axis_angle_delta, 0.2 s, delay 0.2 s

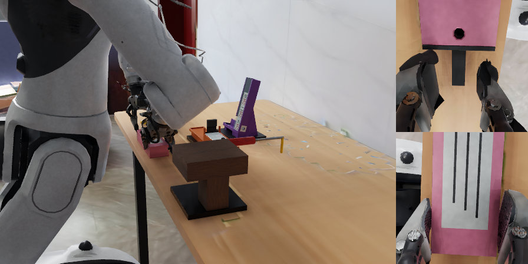R 202 88 26, -3 62 -79, 100 5 0, 64. L 200 244 31, 1 -36 -93, -100 -3 0, 35. Camera -75 -1043 442, 33 89 -31, 94 -34 0

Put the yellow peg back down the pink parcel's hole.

right gripper: 2.3
left position: 0.8 4.0 4.5; rotation: 0.98 0.07 0.19 8.4; gripper: 3.6
